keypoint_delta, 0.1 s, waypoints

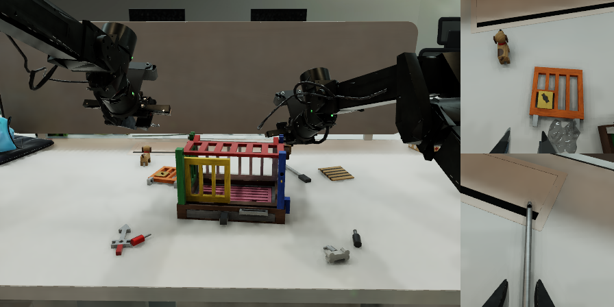R 135 279 910, -31 59 75, 92 -1 38, 21. L -184 203 767, 11 68 72, 98 4 -18, 22. Camera 343, 0 32 95, 100 0 0

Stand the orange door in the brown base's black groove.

R500501499496500499505499502 L487523516498499501508499500
